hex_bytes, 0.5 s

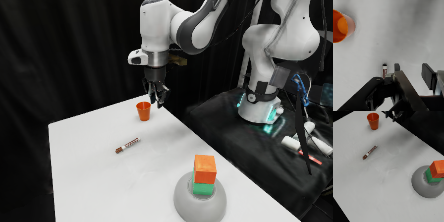R -47 355 580, -3 100 7, 71 7 -70, 34. Camera 554, -1 56 83, 100 2 0

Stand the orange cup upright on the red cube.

8B559A92682E81E97C98D
